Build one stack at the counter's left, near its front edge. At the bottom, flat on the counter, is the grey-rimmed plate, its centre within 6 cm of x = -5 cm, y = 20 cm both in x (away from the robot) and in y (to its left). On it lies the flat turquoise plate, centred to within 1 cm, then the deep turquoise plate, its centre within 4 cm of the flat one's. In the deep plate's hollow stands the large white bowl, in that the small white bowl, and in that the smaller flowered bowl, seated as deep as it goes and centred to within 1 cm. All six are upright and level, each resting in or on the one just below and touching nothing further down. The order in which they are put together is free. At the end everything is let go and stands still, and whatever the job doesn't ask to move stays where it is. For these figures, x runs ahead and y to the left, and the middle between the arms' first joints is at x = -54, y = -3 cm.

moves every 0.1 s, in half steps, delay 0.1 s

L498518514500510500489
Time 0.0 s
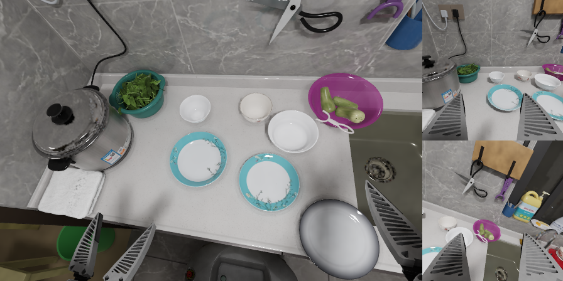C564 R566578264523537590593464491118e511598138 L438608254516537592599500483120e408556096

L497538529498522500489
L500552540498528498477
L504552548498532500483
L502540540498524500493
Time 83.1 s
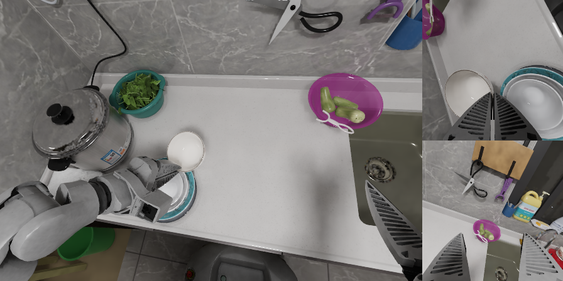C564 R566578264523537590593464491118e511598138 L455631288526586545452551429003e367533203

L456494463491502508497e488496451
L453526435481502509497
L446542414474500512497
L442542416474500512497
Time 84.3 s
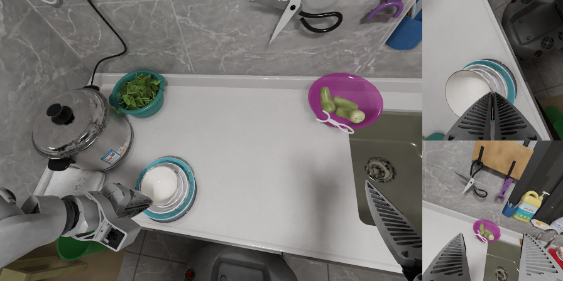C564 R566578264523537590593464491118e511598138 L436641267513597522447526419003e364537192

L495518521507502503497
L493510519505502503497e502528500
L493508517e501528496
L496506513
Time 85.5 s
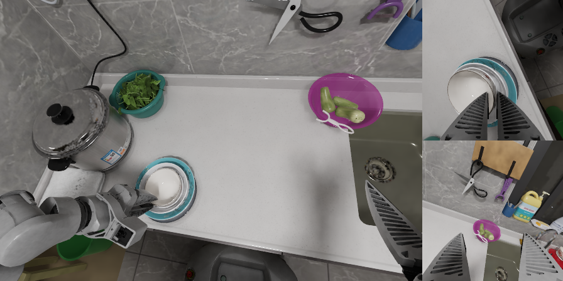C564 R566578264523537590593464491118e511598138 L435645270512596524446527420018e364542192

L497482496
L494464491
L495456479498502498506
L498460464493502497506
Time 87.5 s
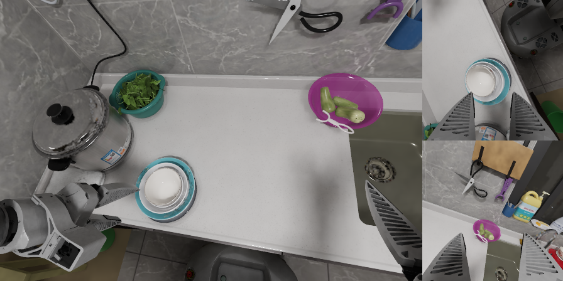C564 R566578264523537590593464491118e511598138 L432617264512596524445527421079e362527183

L525530504506486497484
L533542503506484497471
L532544509508482497481
L528538508508482497477
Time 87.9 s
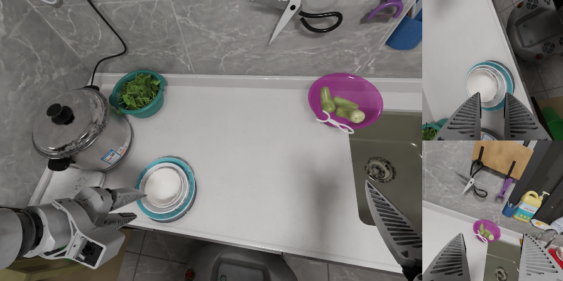C564 R566578264523537590593464491118e511598138 L438627263512596527456530415039e363527187

L528516520510486496488
L525502532514488496481
L523490545518488497489
L520498537514488498486e505546530
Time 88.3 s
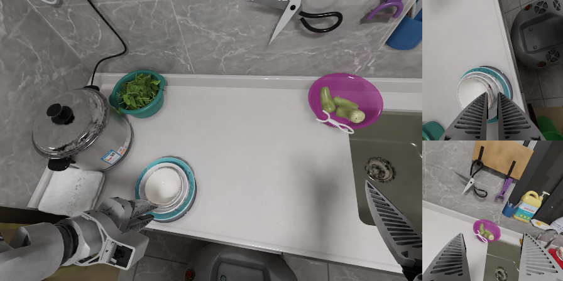C564 R566578264523537590593464491118e511598138 L442636260512596527465530411014e365532193

L522490551518490497492e506566525
L520498539514492496492
L514508524510496498500
L503512520508498501500
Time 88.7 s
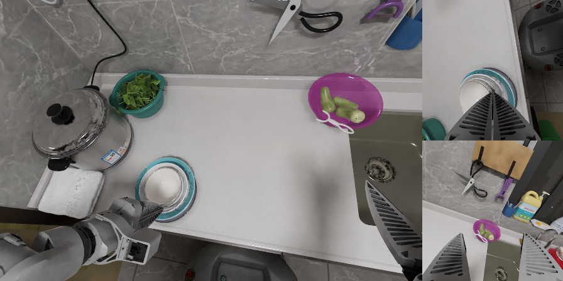C564 R566578264523537590593464491118e511598138 L446638264512594533469535411000e366541197

L499510518506498501500
L495506519
L497502519
L497500517
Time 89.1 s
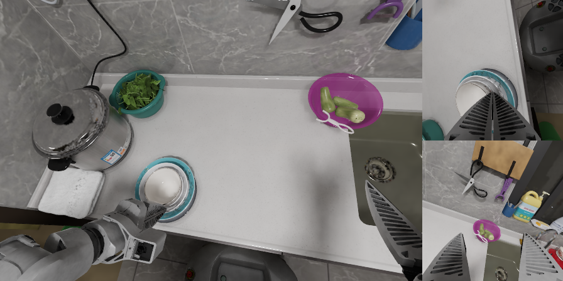C564 R566578264523537590593464491118e511598138 L446641264512594533470535411000e366544198

L497500517
L495500517
L495500517
L496498515
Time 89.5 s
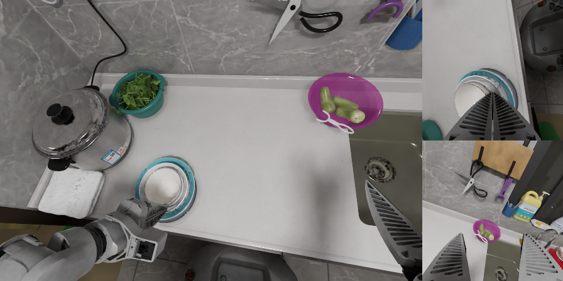C564 R566578264523537590593464491118e511598138 L446642264512594534470535411000e366545198

L498496514
L496474515
L494454515
L484442503504500499531
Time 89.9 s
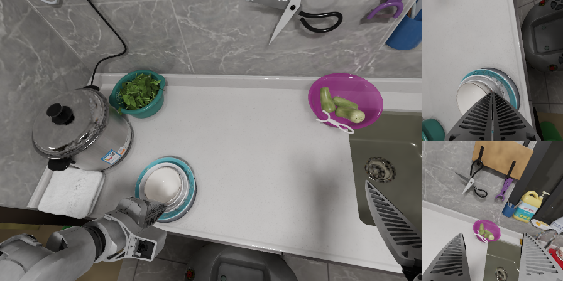C564 R566578264523537590593464491118e511598138 L446638266511593536470538412000e366542196

L474442488502500500531
L453448469502502502540e475490409
L443456448498502502540e468544379
L447478458498498502540e476548403
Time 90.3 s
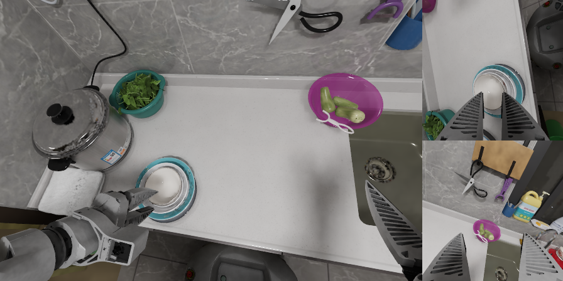C564 R566578264523537590593464491118e511598138 L442623267514591540470542415056e363535188

L460504468496498503524e487524443
L486508488498500500509
L493500505
L495496507
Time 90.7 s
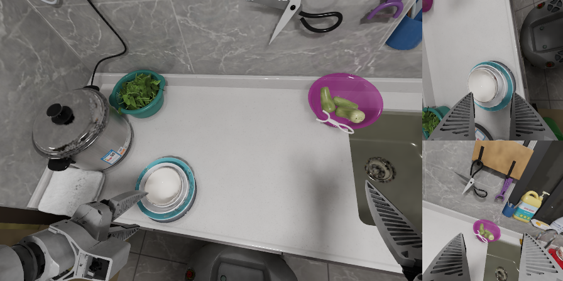C564 R566578264523537590593464491118e511598138 L437623262514592537471540413079e361540179

L495496507
L495496509
L495496509
L497496507
L499498504
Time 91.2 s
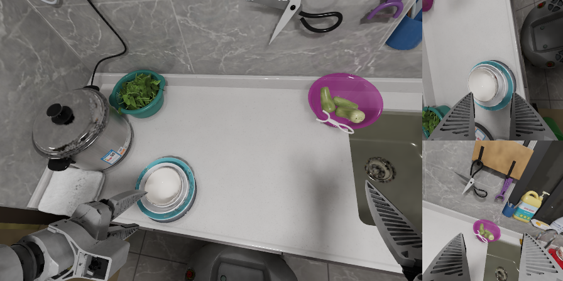C564 R566578264523537590593464491118e511598138 L437623262513592538471540413079e361540178

hold
hold
hold
L501524508494500503478
L505546515489500506478
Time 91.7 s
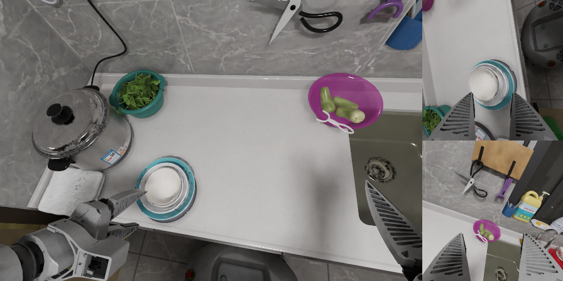C564 R566578264523537590593464491118e511598138 L437625263512592538470540413067e361538182

L505548515486500504475
L500534522490498504487
L501530518492498503482
L503512532496498503491e508526537
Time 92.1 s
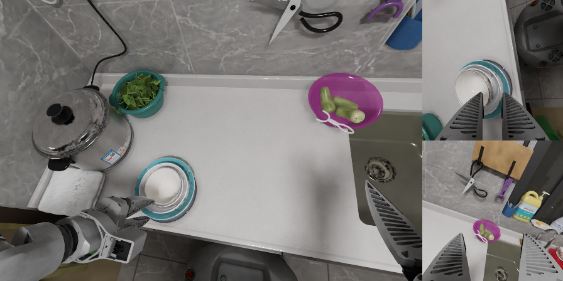C564 R566578264523537590593464491118e511598138 L437639262509596527469528409035e364533192

L508486539504500499495
L512490537506500497500
L504514512
L504518510
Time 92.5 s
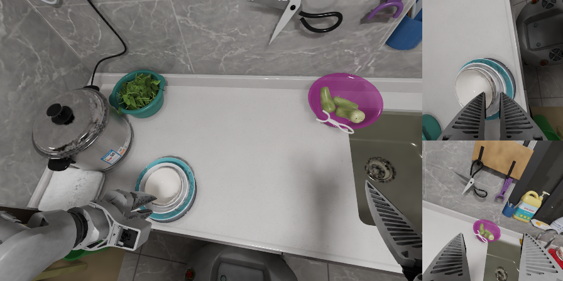C564 R566578264523537590593464491118e511598138 L438639267509596528469529409030e365537196

L503514508e502528502
L503510506
L504512499
L502514500
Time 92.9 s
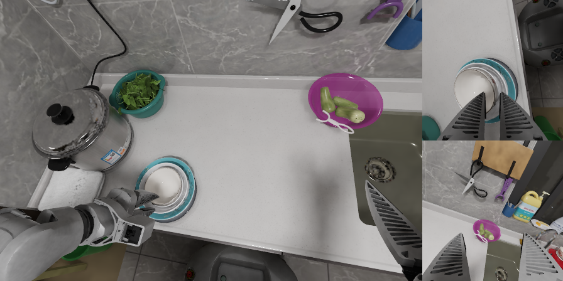C564 R566578264523537590593464491118e511598138 L438642268509596528469529410030e366541197

L500512502
L501510504
L501508504
L503504504
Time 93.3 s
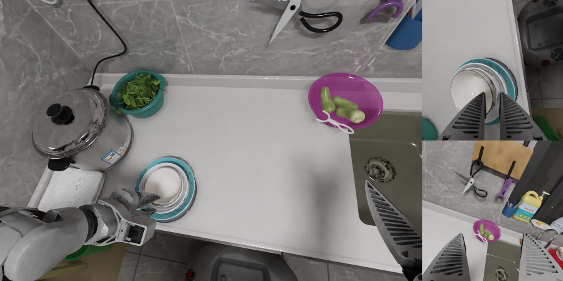C564 R566578264523537590593464491118e511598138 L438644268509596528469529409030e366542197

hold
hold
hold
hold
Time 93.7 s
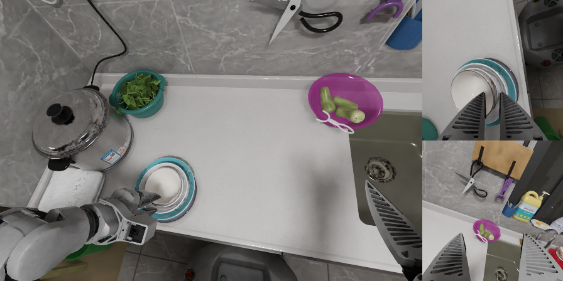C564 R566578264523537590593464491118e511598138 L439644268509596528469529410030e366543197

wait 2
L499500496500500500489
L497500494500500500489
L499500496500500500476
L501502494498500500482
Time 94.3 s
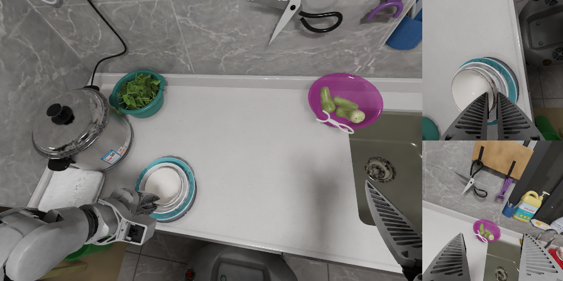C564 R566578264523537590593464491118e511598138 L438644269508595529469530410005e366542197

L503502493498500498495
L502498498500500498495
L503500495500500498495
L504502489
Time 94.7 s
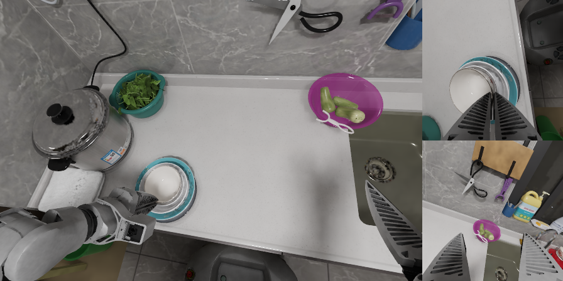C564 R566578264523537590593464491118e511598138 L438644269509595529469530410005e366542197

L505496493
L502492498
L501492496
L501496496
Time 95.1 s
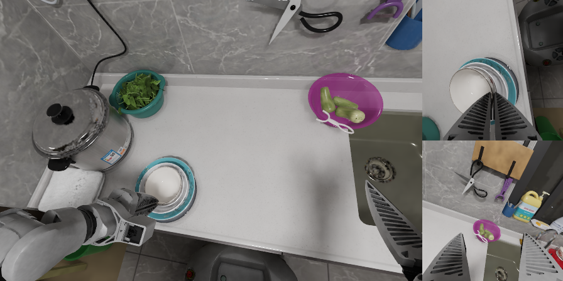C564 R566578264523537590593464491118e511598138 L438642268509595529468530410005e366541197

L501500496
hold
hold
hold
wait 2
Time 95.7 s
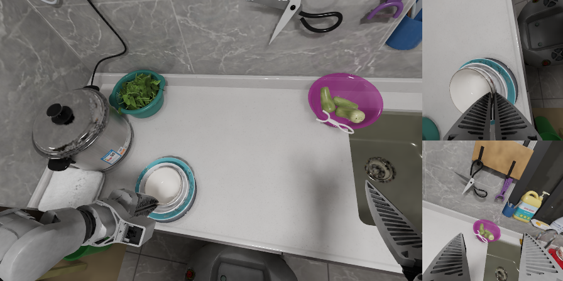C564 R566578264523537590593464491118e511598138 L438643268509596528469530410005e365541197

hold
L500502500502498502496
L498506500507498503496
L499504508511500502496
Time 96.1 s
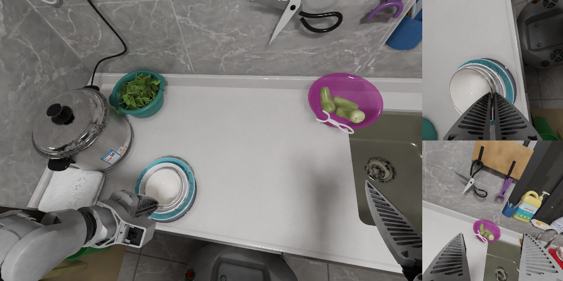C564 R566578264523537590593464491118e511598138 L439643267509595529470530410005e365541196

L495506509511502502496
L495502507509502503496
L495498505505500503496e500510498
L495496509e500512498
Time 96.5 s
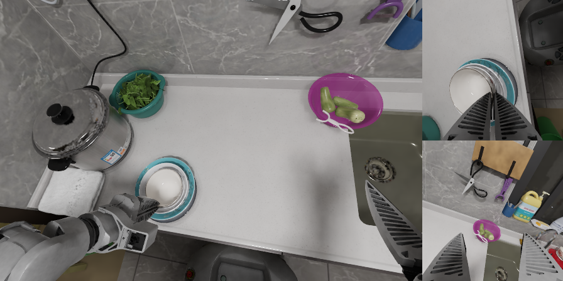C564 R566578264523537590593464491118e511598138 L438644267508594532469533411005e365541196

L497498509
L496496511
L497498509
L499498504
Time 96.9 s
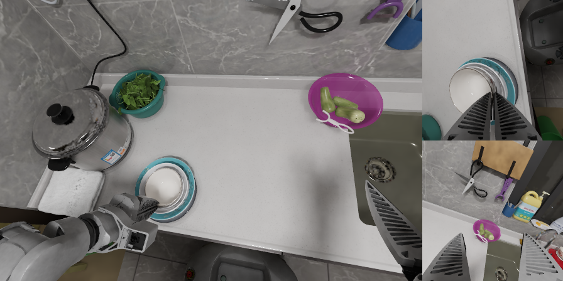C564 R566578264523537590593464491118e511598138 L438644268508594533469534411005e365542196

hold
hold
hold
hold
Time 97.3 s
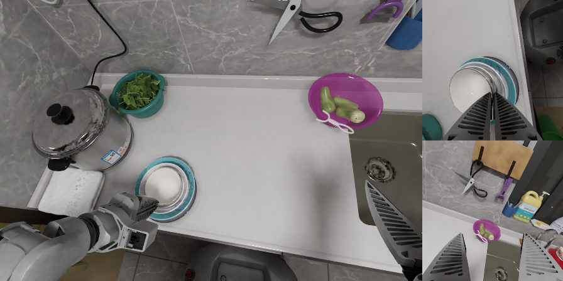C564 R566578264523537590593464491118e511598138 L438644268508594533469534411005e365542196

L500502500
hold
L500504500
L500504500
L500504500500500500514
L498502502500500500514
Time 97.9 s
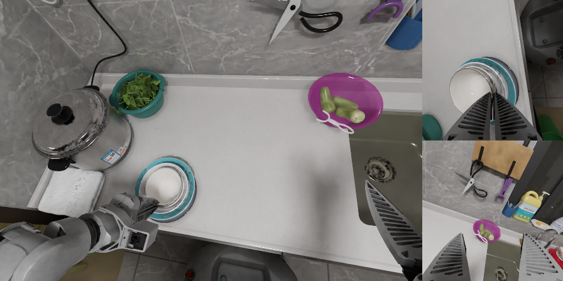C564 R566578264523537590593464491118e511598138 L438644268508594533469534411006e365543196

L498502500500500500513
hold
hold
hold
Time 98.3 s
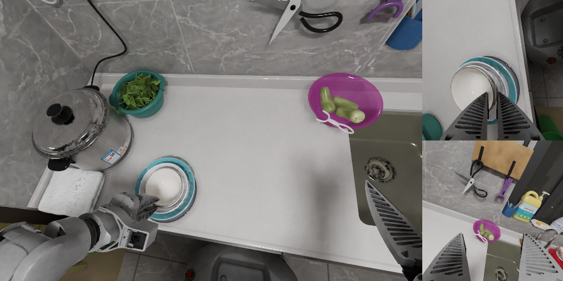C564 R566578264523537590593464491118e511598138 L438644268507594533469534411018e365542195

hold
L501488494
L498474488
L498470476
L497472470e493482481
L495462466496500501531e492486473
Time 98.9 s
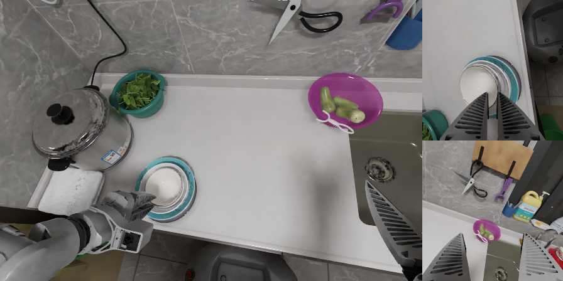C564 R566578264523537590593464491118e511598138 L437636268507593535469536412018e364537193

L494456464496500501531
L493454459494500501540
L495452456492500499534
L499474470494500499521
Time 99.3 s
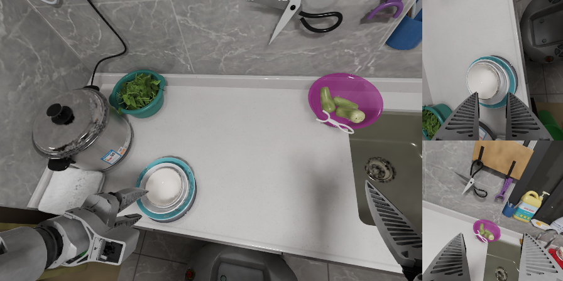C564 R566578264523537590593464491118e511598138 L436624264507594535469535412074e363535188

L502498488498500498506e499496494
hold
L500506490
L502506488
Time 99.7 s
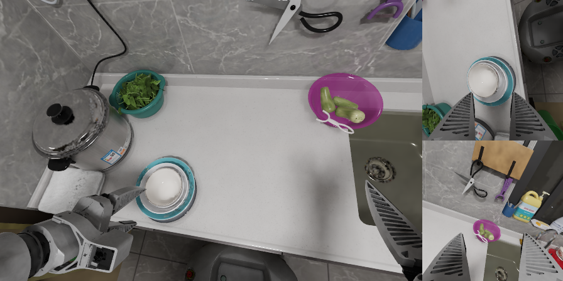C564 R566578264523537590593464491118e511598138 L436622264507593535469536412079e362535186

L502506488
L503506491
L501504494
hold
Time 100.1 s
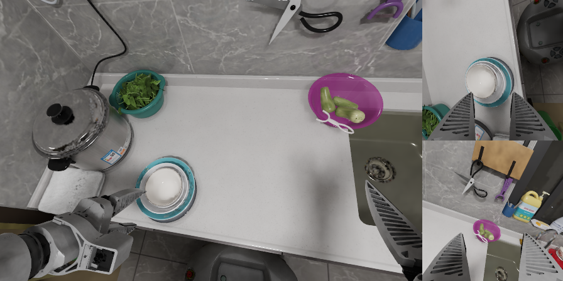C564 R566578264523537590593464491118e511598138 L436623262508594534469534411079e362535186

hold
hold
hold
hold
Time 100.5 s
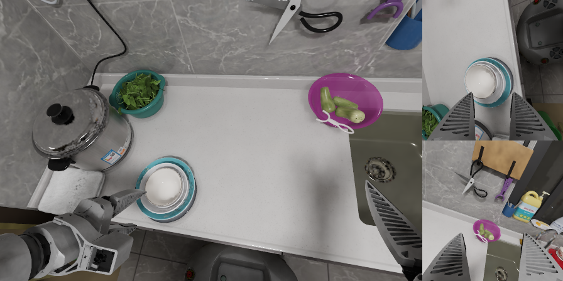C564 R566578264523537590593464491118e511598138 L436623262508594534469534411079e362535186

hold
hold
hold
hold
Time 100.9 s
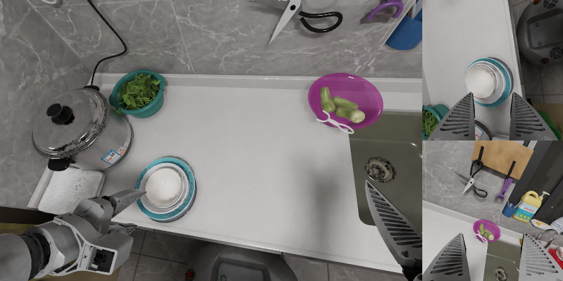C564 R566578264523537590593464491118e511598138 L436623262508594534469534411079e362535186

hold
hold
hold
hold
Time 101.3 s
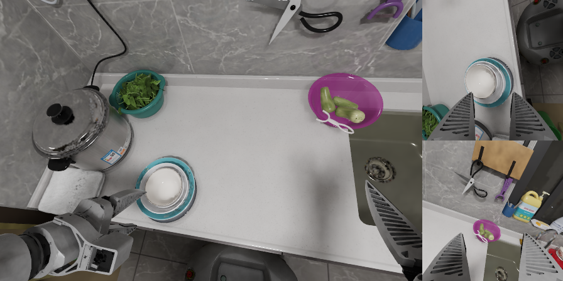C564 R566578264523537590593464491118e511598138 L436623262508594534469534411079e362535186

hold
hold
hold
hold
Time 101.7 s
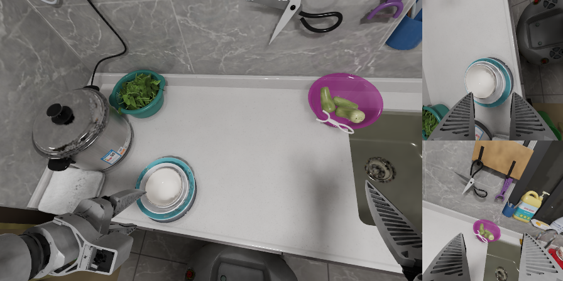C564 R566578264523537590593464491118e511598138 L436623262508594534469534411079e362535186

done
